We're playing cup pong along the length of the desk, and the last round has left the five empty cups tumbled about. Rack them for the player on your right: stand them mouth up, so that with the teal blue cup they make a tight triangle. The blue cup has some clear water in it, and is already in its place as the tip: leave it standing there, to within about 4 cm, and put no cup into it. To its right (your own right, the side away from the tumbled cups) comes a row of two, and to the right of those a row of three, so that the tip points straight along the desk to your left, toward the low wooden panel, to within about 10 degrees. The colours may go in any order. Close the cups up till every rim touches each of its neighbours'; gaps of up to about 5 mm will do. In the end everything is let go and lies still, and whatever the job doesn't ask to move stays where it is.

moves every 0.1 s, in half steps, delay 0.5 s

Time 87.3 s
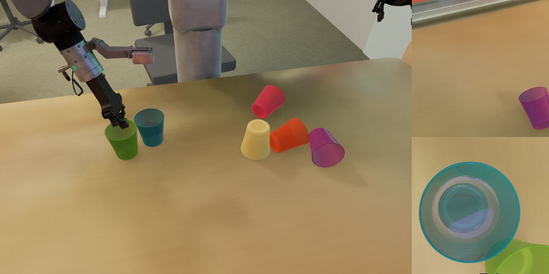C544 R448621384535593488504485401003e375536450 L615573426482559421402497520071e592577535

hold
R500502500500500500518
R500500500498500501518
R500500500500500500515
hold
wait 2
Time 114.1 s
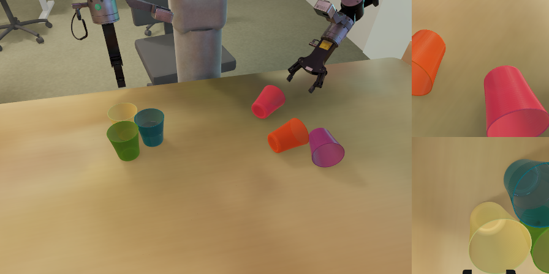C544 R445601403504599486532485406028e375516449 L567622431444567451433498574070e600564541

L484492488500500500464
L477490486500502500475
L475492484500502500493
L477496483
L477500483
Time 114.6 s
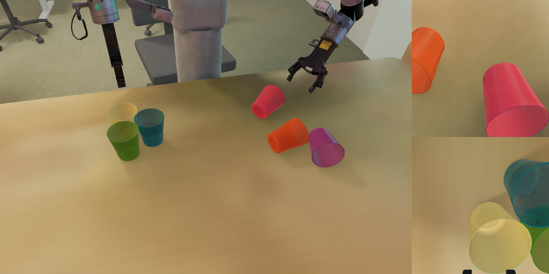C544 R445601403504599486532485406028e375516449 L567623431444567452433498574070e600563541

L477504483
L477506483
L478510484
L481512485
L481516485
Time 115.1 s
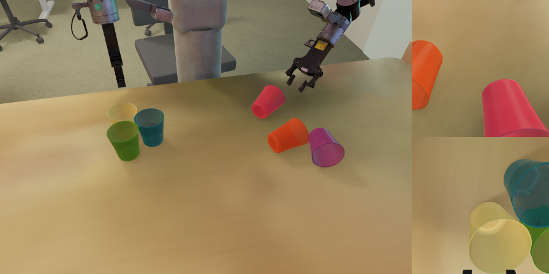C544 R445601403504599486532485406028e375516449 L562622428444567452433498575035e601565538

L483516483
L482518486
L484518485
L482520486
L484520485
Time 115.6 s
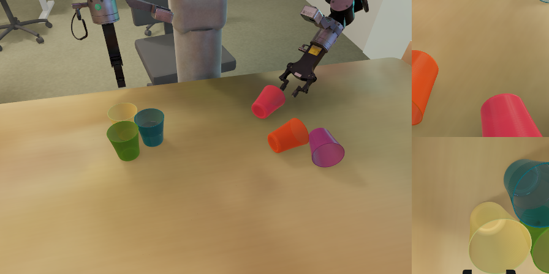C544 R445601403504599486532485406028e375516449 L557623424444567452434498575035e601568534

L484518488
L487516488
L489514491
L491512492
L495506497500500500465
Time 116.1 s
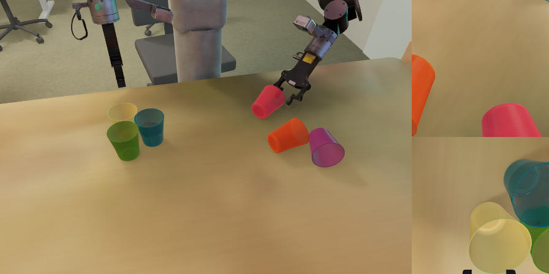C544 R445601403504599486532485406028e375516449 L553628420444567452434498575035e599572530

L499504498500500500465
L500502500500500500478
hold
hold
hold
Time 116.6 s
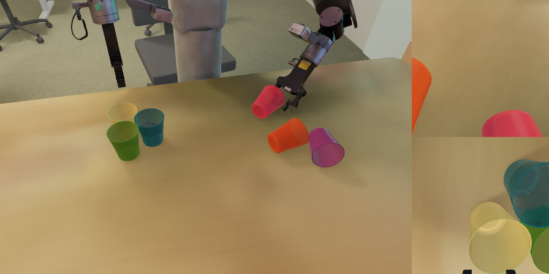C544 R445601403504599486532485406028e375516449 L550631418444567452434498575035e598575528

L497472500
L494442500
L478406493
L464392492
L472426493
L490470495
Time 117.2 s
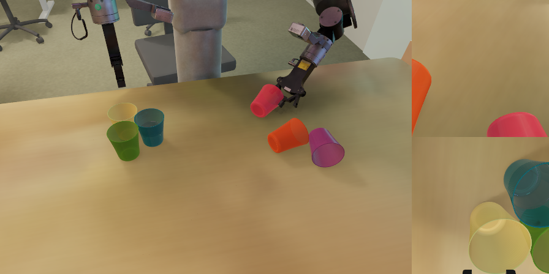C544 R445601403504599486532485406028e375516449 L550630418444567452434498575004e598575527

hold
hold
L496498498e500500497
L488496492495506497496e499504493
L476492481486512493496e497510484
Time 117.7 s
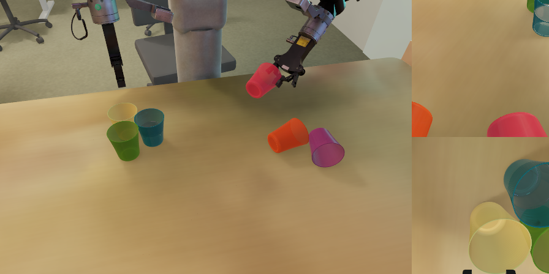C544 R445601403504599486532485406028e375516449 L545613417444567452434498575004e600574526

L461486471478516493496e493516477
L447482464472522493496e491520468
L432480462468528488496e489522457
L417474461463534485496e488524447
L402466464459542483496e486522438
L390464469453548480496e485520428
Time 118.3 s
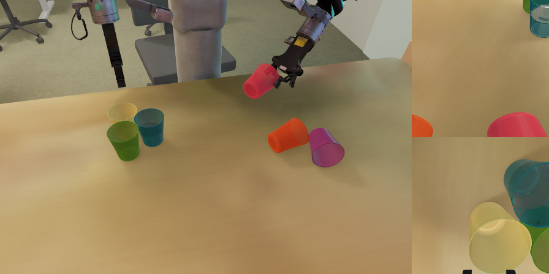C544 R445601403504599486532485406028e375516449 L542612414444566450438506578004e599575523

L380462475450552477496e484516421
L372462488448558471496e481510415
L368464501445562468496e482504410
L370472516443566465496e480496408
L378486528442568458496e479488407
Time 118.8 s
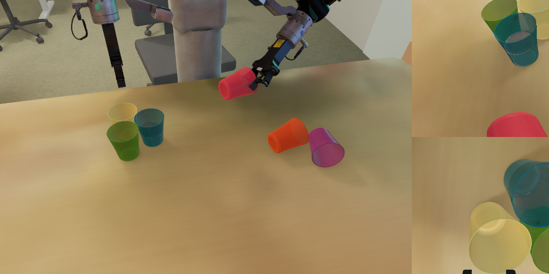C544 R445601403504599486532485406028e375516449 L526607406438559448462536585004e597579513

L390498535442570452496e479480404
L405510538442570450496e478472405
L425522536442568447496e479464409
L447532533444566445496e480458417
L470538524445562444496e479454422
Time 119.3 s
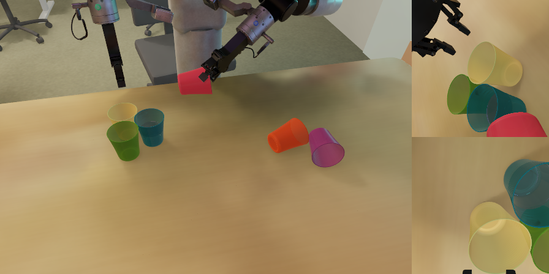C544 R445601403504599486532485406028e375516449 L492599404428555457526578556004e592581490

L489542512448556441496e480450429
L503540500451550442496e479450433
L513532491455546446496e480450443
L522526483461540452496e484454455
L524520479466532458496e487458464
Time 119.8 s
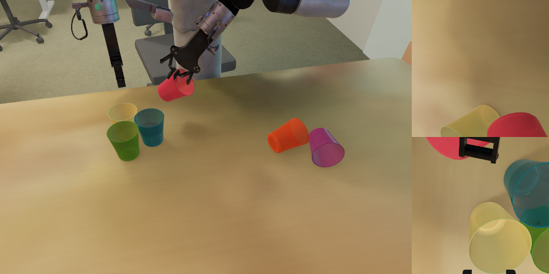C544 R445601403504599486532485406028e375516449 L474605413435569468576563483004e587573468

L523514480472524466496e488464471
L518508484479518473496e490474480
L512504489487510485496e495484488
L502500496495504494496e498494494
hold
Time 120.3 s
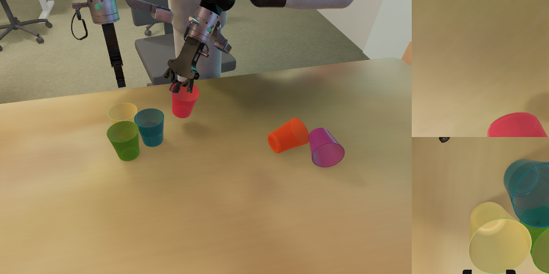C544 R445601403504599486532485406028e375516449 L477614411458581459576507436004e583562454

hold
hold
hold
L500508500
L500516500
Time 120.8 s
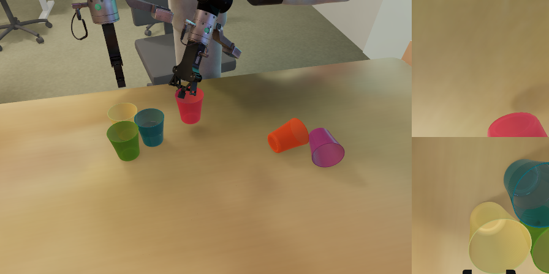C544 R445601403504599486532485406028e375516449 L480615408466581452568487428004e581557450

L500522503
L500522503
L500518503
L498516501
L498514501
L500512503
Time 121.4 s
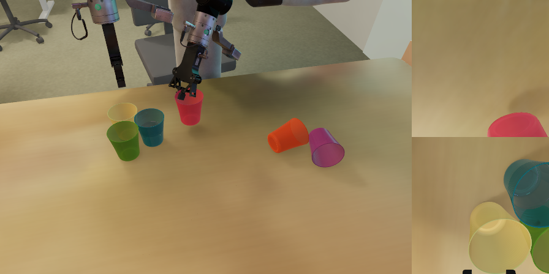C544 R445601403504599486532485406028e375516449 L480617408466581452568486428004e581557450

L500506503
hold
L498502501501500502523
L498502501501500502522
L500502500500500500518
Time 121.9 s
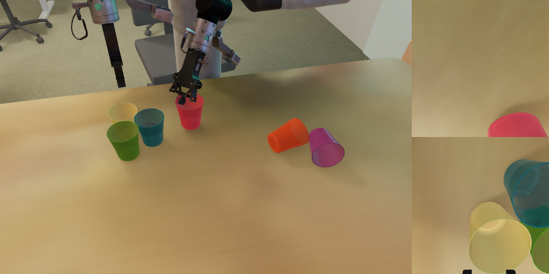C544 R445601403504599486532485406028e375516449 L480621408466581452568486428004e580559451

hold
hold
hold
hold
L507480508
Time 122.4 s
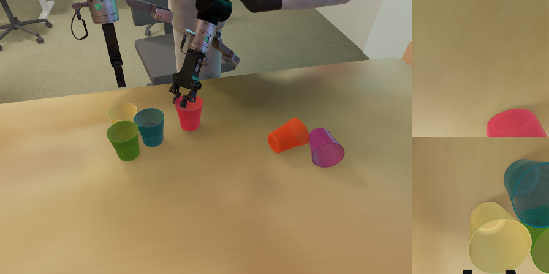C544 R445601403504599486532485406028e375516449 L480621408466581453568487428023e580559451

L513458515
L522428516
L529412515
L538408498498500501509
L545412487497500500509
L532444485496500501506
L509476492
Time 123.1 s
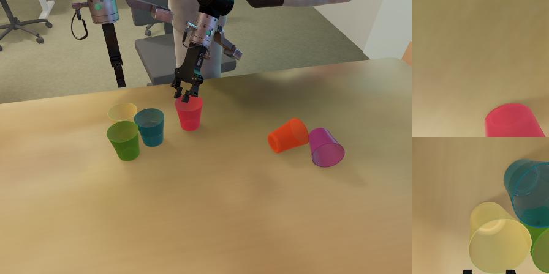C544 R445601403504599486532485406028e375516449 L482616410466582453568487428025e583557452

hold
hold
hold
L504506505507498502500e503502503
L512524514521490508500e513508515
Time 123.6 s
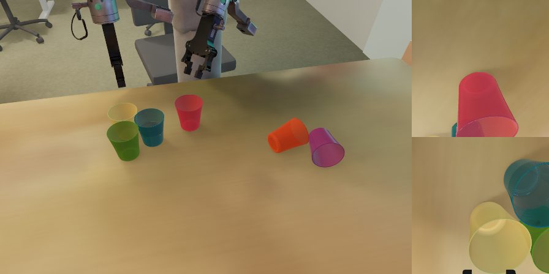C544 R445601403504599486532485406028e375516449 L490599410466581453568487428033e590549453

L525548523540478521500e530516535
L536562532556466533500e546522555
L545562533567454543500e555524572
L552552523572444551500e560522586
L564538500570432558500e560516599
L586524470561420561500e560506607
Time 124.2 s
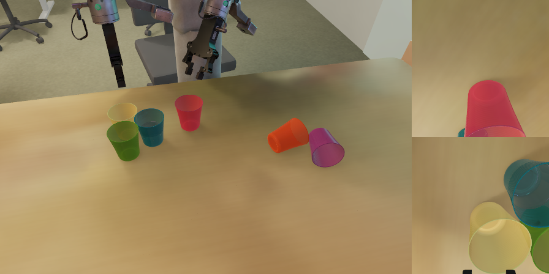C544 R445601403504599486532485406028e375516449 L491602413463584460572498430033e593550456

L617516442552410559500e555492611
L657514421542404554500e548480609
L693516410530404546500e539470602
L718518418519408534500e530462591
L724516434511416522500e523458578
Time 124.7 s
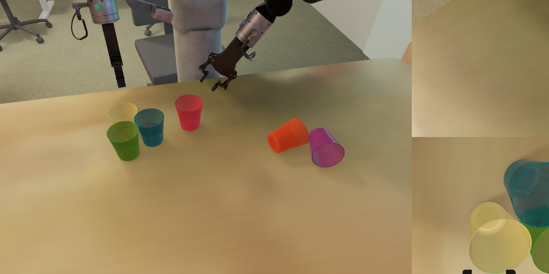C544 R445601403504599486532485406028e375516449 L499612419438578487578558477033e605555473

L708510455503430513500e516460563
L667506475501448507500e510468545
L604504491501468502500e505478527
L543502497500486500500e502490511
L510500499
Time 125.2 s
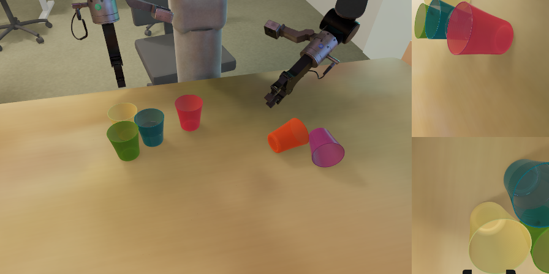C544 R445601403504599486532485406028e375516449 L543614398433551446522583551033e616549499

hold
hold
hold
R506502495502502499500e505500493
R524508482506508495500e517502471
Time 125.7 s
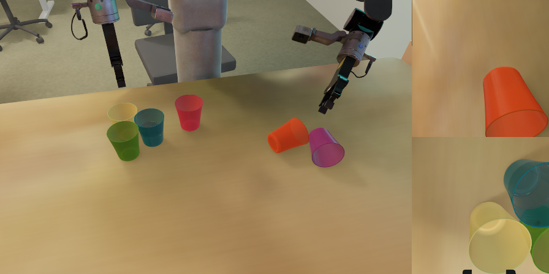C544 R445601403504599486532485406028e375516449 L572614393451548427500584555033e618543508

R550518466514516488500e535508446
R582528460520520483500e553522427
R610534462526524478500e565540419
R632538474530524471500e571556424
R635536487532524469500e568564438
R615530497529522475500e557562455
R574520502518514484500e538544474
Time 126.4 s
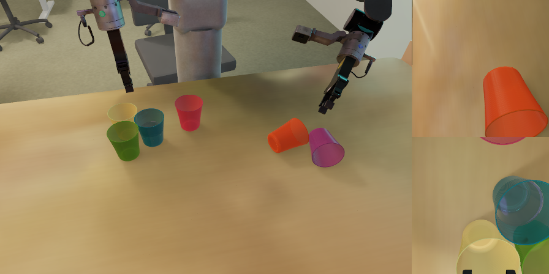C544 R453603398510599492523490403028e380518442 L572614393451548427500584555033e618543508

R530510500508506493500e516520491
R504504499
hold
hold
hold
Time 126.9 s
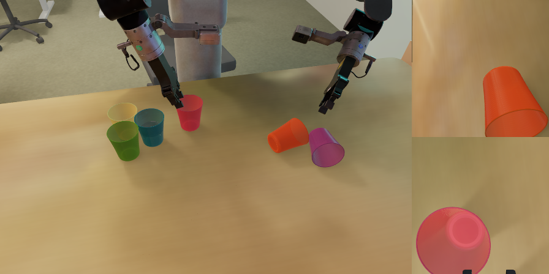C544 R483610394532594511503511401028e395529427 L572614393451548427500584555033e618543508

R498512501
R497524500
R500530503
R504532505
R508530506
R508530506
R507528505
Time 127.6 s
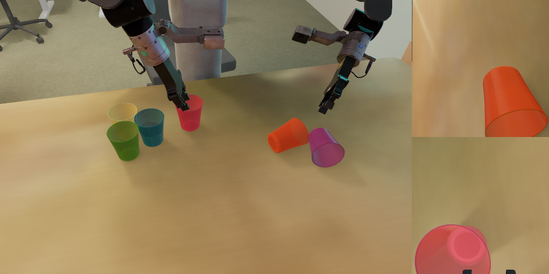C544 R485612394534593512502513401028e396532426 L572614393451548427500584555033e618543508

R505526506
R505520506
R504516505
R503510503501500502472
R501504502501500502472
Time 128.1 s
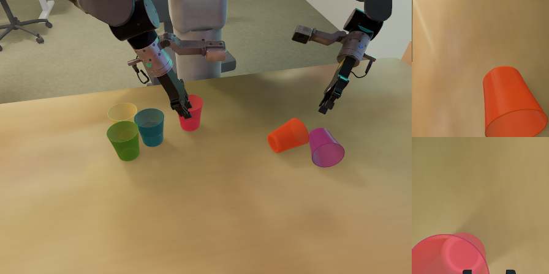C544 R486618394534593512502512401028e398535425 L572614393451548427500584555033e618543508

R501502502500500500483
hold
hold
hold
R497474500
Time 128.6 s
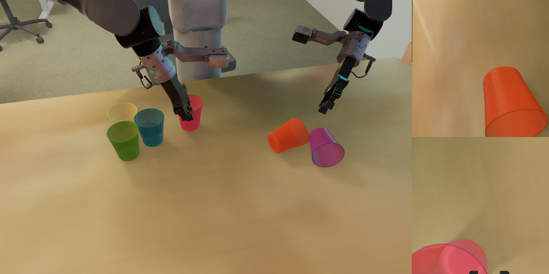C544 R487622395534593513501513401010e399537425 L572614393451548427500584555033e618543508

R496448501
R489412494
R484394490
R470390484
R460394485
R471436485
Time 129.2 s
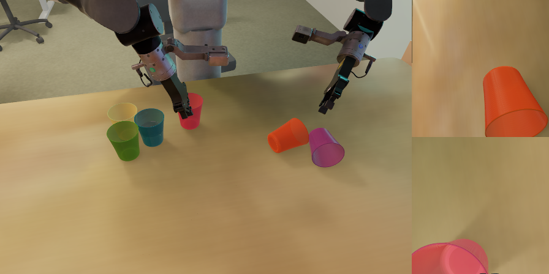C544 R487619396534593513502514401003e398535425 L572614393451548427500584555033e618543508

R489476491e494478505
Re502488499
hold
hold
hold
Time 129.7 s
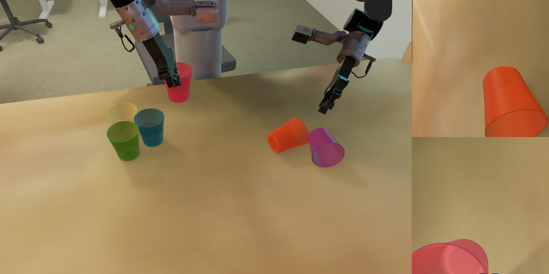C544 R481598395534593514502514401003e393525428 L572614393451548427500584555033e618543508

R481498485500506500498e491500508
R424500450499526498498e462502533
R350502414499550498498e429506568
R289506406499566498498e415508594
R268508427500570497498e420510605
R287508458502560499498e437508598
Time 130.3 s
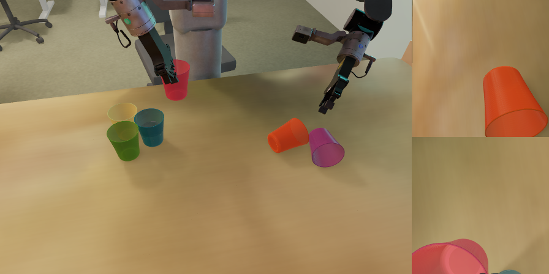C544 R479595394534593513501513401003e390523431 L572614393451548427500584555033e618543508

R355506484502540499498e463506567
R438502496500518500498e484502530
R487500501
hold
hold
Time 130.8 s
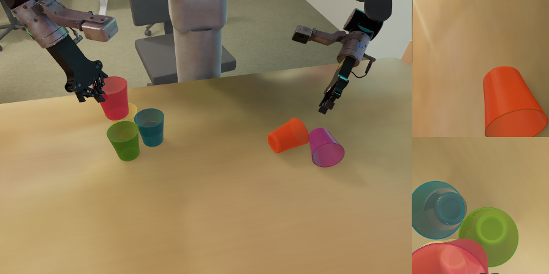C544 R437596376537593495457513410003e376524447 L572614393451548427500584555033e618543508

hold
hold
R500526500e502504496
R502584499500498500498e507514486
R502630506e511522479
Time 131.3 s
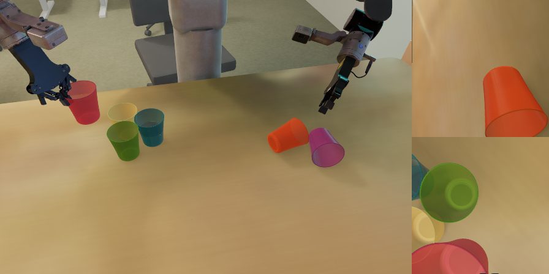C544 R424596375536593491447513416003e372525454 L572614393451548427500584555033e618543508

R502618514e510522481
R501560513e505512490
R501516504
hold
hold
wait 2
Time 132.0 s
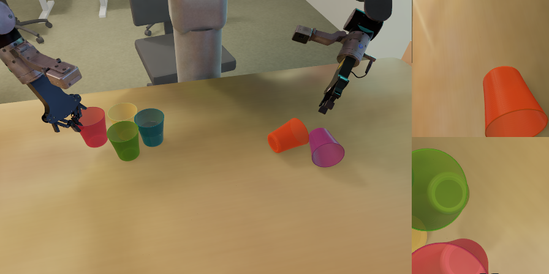C544 R424616375536593490447512416003e373528451 L572614393451548427500584555033e618543508

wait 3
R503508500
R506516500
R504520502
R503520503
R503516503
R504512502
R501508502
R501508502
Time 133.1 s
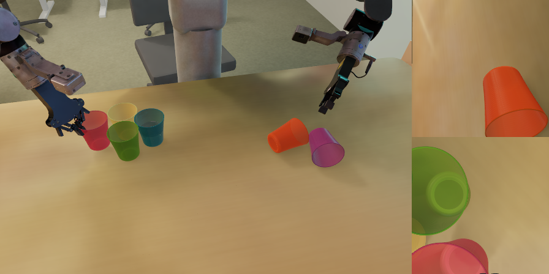C544 R425618375537593491447513416003e374529450 L572614393451548427500584555033e618543508

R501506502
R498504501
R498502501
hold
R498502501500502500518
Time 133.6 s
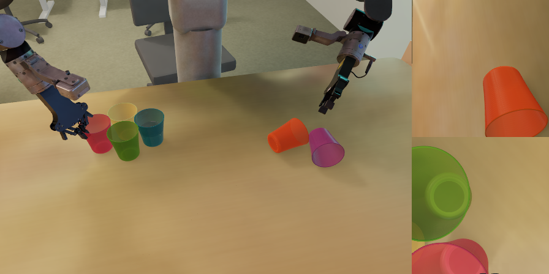C544 R426621375537593491447513416003e374530449 L572614393451548427500584555033e618543508

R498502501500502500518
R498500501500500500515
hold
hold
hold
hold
